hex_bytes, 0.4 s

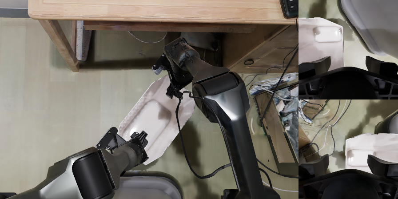R 218 1058 203, 30 91 -27, -60 -4 -80, 84. L 15 1045 -24, -7 100 -4, -62 -7 -78, 85. Camera 850, 8 99 15, 100 -8 0

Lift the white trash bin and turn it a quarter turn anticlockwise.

8A482D7EA7D984A80A00B7B283E7BC7EA7FC7D6000
